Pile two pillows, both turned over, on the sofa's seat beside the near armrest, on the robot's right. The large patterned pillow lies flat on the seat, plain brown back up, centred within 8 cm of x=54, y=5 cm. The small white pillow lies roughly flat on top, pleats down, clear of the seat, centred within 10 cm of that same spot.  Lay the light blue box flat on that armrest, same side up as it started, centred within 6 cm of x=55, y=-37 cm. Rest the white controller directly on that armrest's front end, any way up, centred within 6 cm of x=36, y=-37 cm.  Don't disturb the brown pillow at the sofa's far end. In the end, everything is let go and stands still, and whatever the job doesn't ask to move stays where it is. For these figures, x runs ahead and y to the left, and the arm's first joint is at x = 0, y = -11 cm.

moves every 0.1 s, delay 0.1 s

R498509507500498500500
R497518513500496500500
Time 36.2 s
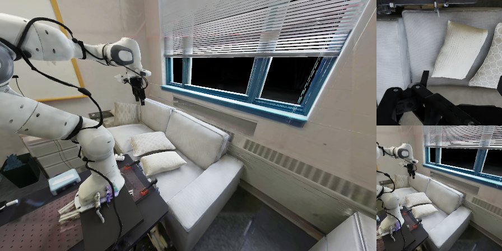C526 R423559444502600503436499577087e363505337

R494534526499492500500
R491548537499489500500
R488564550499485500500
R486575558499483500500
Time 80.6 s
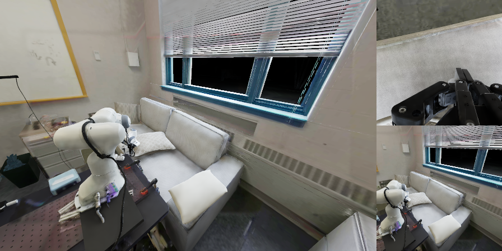C526 R342739524478597496453493588000e371594443

hold
hold
hold
hold
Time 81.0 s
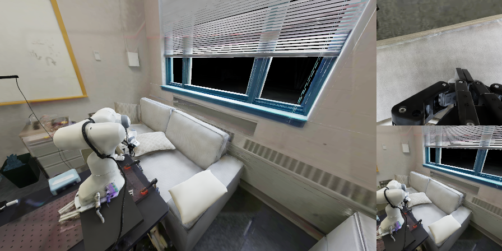C526 R342739524479598496452493588000e371594443

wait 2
R510499501499499500500
R520499502499498500500
R536499499499494500500
R549499495500491501500
R558498495501488502500
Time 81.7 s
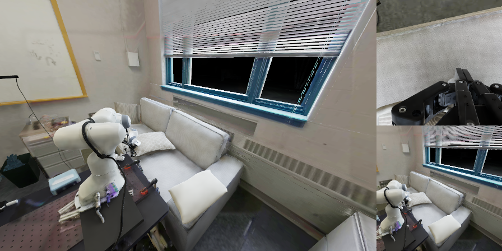C526 R347739525480598496451493587000e372594443

R563497496502488502500
R562494497503488503500
R559492498503488503500
R561492485504489501500
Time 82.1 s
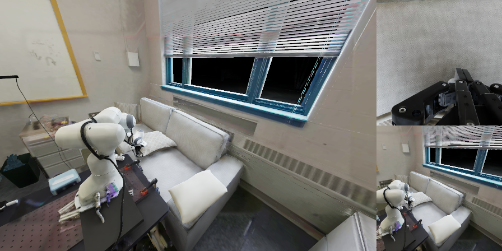C526 R361741524478597495442492581000e380592446

R570492473505490499500
R579493464507490497500
R586492460508491497500
R590489460508491496500
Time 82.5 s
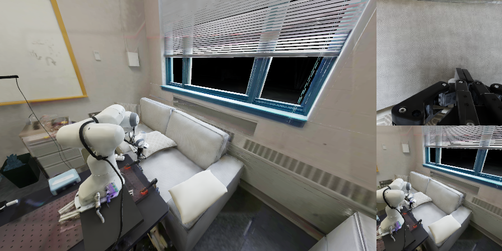C526 R370742513475597493433488574000e389586448

R592487463509491496500
R593484468510491496500
R590483472511491496500
R584484474511491496500
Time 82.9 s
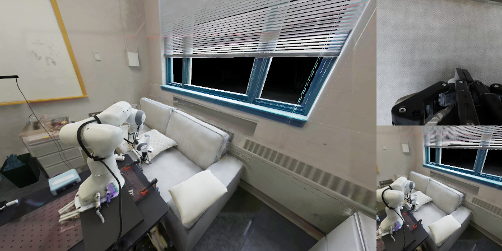C526 R386742498474596494428485567000e402580448

R582486477511492495500
R576486484511492494500
R570486489512493494500
R562485495511494495500
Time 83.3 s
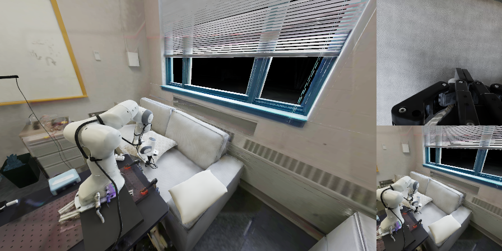C526 R400742487474597495423483562000e415576446

R555485500511494495500
R542485508510496496500
R530484514509497496500
R519484519508498497500
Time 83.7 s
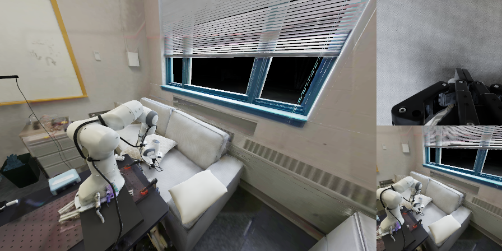C526 R411742481476597497421482558000e425576443

R513484521507498497500
R511484521507498497500
R511485521507498497500
R511485520507498497500
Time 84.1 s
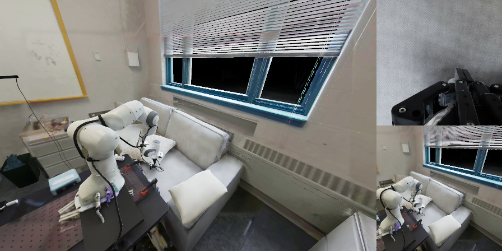C526 R413742481476597498420482558000e426575443

R510485520506499497500
R509485519506499497500
R509486519506499498500
R509486518506499498500
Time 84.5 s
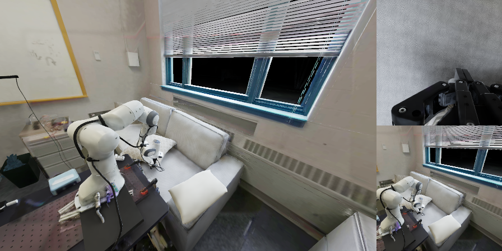C526 R413742481477597499420482557000e426575443

R508486517506499498500
R508487517506499498500
R508487517506499498500
R507487516505499498500
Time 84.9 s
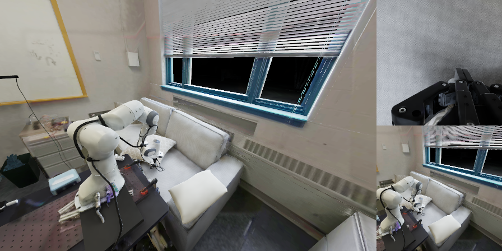C526 R414742482477597499420482557000e426575443

R507487516505498498500
R507487516505498498500
R516486512505498498500
R525485508505498498500
R534484504505498498500
R541483500505499498500
R534483501505499498500
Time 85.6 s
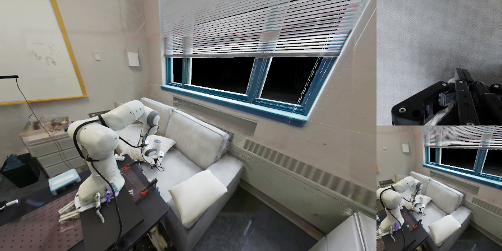C526 R419741481478597500420482557000e429575442

R524484502504498499500
R510486501503497499500
R500489500502497500500
R495490499502497500500
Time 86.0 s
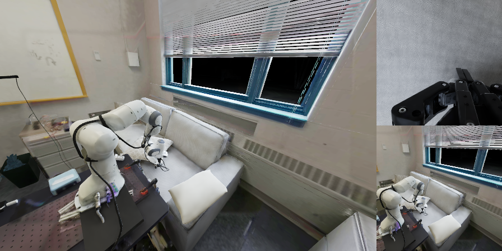C526 R426740482479598503421481558000e433573440

R495491499502497500500
R496491499502497500500
R498493499
R500495499
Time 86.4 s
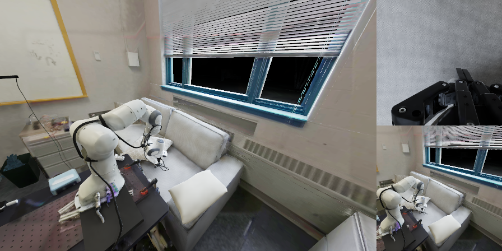C526 R424738482479598503419481556000e433572440

R501497499
hold
hold
R500502500
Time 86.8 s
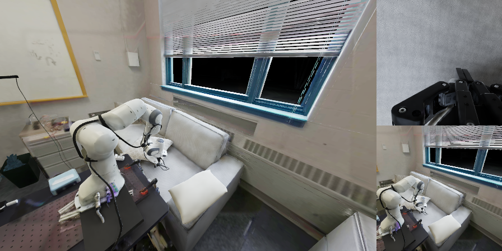C526 R425737482479598504419480555000e434571439

R500502501
R499502501
R499502501
R500502501
R500502501
R500502501
R500502501
R500502501
R500502501
R500502501
R500502501
R500502501
R498498495499497503540
R496493490499494506540
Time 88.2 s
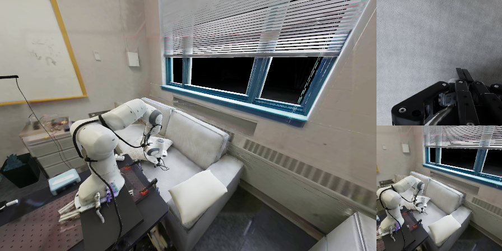C526 R424737481478598504419480555001e434571439

R492484479499489512540
R489474469499484518540
R486465463497477522540
R484457462495471523540
